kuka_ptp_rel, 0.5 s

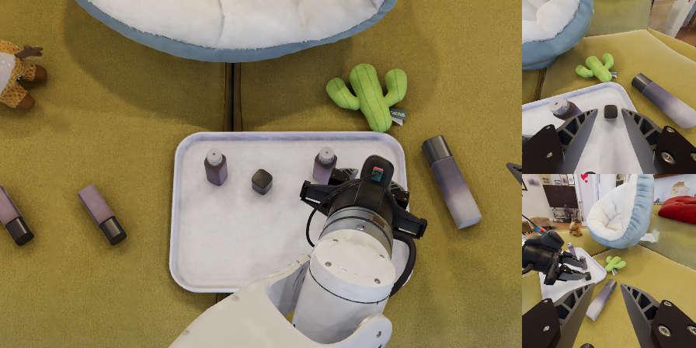R joints -81 -33 86 -54 33 -8 72, 484 -406 142, 61 66 -43, 74 -67 3, 43. L joints 61 -108 -29 -55 -41 27 42, 512 -241 41, 71 -28 -64, -38 -92 -3, 37. Camera 117 -82 895, 44 -2 -90, -5 -100 0

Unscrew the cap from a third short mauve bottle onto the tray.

R: PTP_REL {A1 0.30, A2 1.35, A3 -2.62, A4 0.02, A5 2.28, A6 -0.74, A7 -0.87}
R: GRIP(44.3)
L: PTP_REL {A1 -2.85, A2 16.46, A3 7.85, A4 -21.15, A5 -2.11, A6 10.45, A7 -6.01}
L: GRIP(43.7)
